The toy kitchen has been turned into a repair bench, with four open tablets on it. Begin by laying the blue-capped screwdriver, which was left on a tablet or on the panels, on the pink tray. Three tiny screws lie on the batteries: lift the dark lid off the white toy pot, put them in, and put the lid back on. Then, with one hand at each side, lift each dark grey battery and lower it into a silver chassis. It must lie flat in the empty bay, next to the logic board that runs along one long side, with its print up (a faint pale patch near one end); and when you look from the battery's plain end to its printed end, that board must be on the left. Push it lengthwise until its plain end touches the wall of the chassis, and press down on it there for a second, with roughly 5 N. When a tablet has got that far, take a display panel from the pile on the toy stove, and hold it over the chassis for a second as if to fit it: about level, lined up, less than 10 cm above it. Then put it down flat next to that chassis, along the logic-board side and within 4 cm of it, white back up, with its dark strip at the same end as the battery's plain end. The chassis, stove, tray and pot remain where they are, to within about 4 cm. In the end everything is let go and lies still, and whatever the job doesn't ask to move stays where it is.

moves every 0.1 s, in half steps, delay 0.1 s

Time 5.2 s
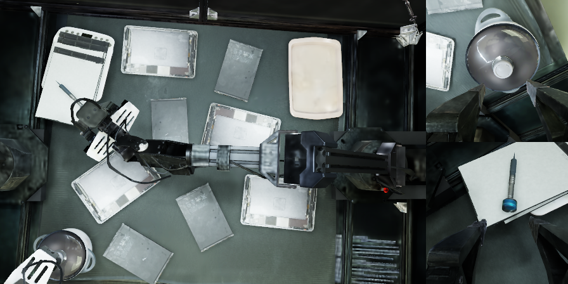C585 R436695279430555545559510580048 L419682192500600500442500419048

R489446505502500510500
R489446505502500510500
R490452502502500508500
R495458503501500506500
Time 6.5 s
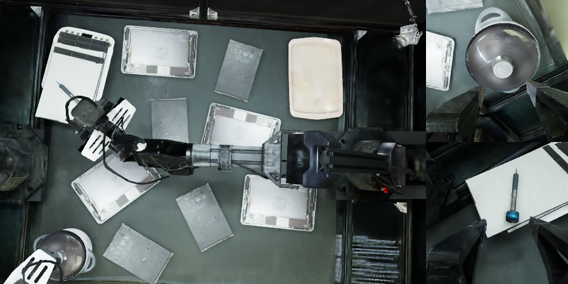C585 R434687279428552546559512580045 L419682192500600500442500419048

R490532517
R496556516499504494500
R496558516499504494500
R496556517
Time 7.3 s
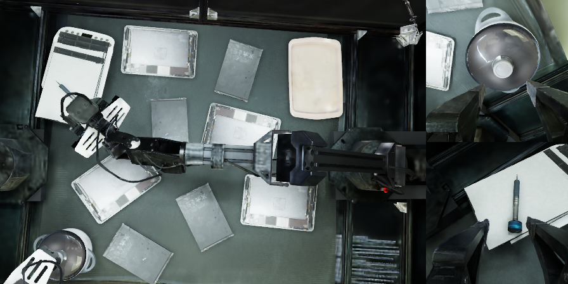C585 R430690281428551548561513578042 L419682192500600500442500419048

R499550513
R499552513
R503546512
R505542511
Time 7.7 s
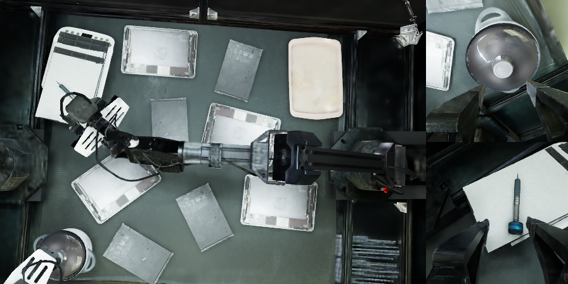C585 R429692282428551547561513578042 L419682192500600500442500419048

R507536511
R504536509
R504536509
R506538509
R506528509
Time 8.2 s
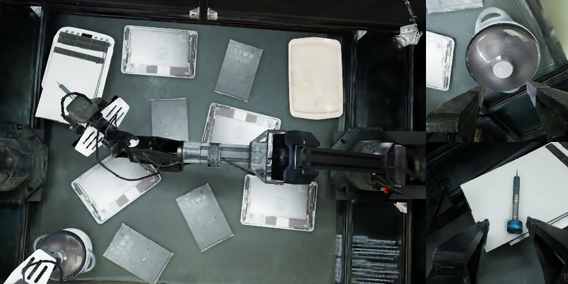C585 R430695282429552548561512578042 L419682192500600500442500418048

R503516505
R502510501
R502508500
R501506498
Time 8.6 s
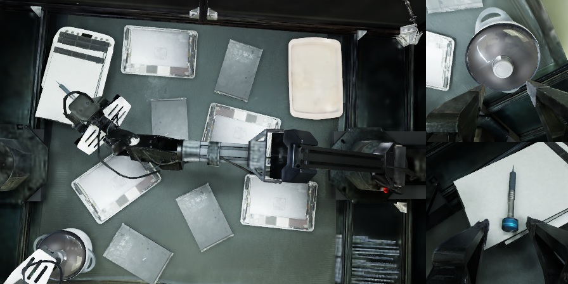C585 R430696283430552548562511578042 L419682192500600500442500418048

R501504498
R501504498
R502504500
R501504498
hold
R500502500500500500460
R500502500500500500460
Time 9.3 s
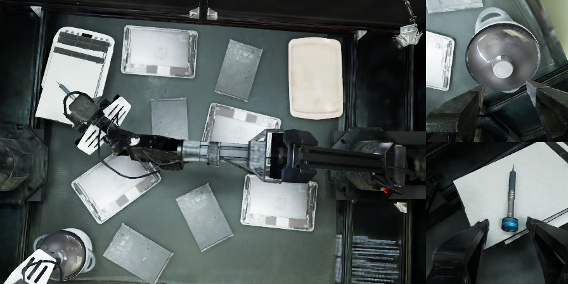C585 R430696283430552548561511578027 L419682192500600500442500418048

R500502500500500500473
R500502500500500500481
R500502500500500500481
R500500500500500500481
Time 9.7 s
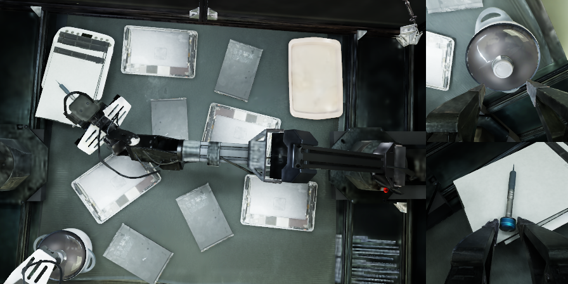C585 R430696283430552548561511578020 L419682192500600500442500418048

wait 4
R500472500
R500442500
R528430503499508502490
R550420503500514506490
R559416503501516506490
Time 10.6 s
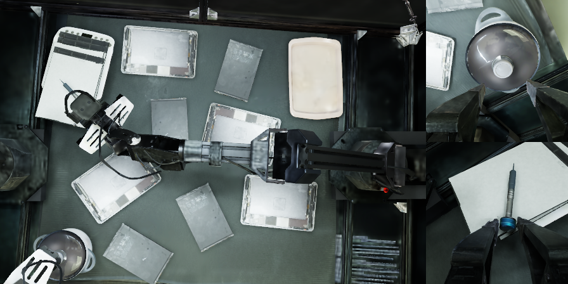C585 R435694284433555550565511575020 L419682192500600500442500418048

R566434501503516505490
R574456497503516503490
R577466495505516503490
R554468492505510503490
